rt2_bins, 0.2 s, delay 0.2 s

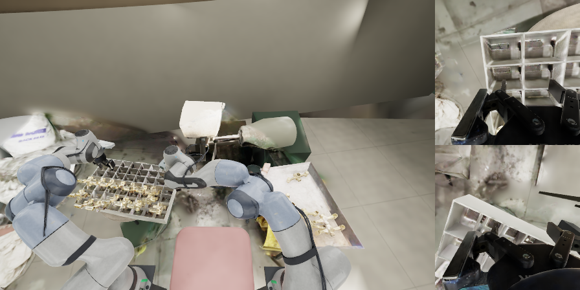R 514 221 574, -2 6 -100, -94 -33 0, 88. L 623 701 580, 0 4 -100, -19 -98 -4, 76. Camera -77 -28 1672, 64 0 -77, 1 -100 1

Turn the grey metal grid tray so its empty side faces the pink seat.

0 128 129 125 128 128 128 0 128 128 124 128 128 128 35
